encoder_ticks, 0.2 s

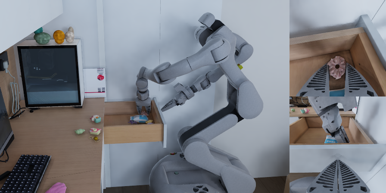R joints -132 2 3 -138 1 -1 3, 221 -243 -54, 82 0 -57, -1 -100 -1, 0. L joints -14 -4 97 -73 -40 46 -28, 346 -294 -97, -9 -46 -88, -98 20 0, 50. Camera 561 1720 768, -10 -93 -34, -99 11 0
546,2073,2080,478,2057,2039,2087,0,1893,1998,3149,1219,1589,2571,1725,50

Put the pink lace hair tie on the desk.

546,2073,2080,478,2057,2039,2087,0,1869,2012,3126,1171,1567,2613,1727,8
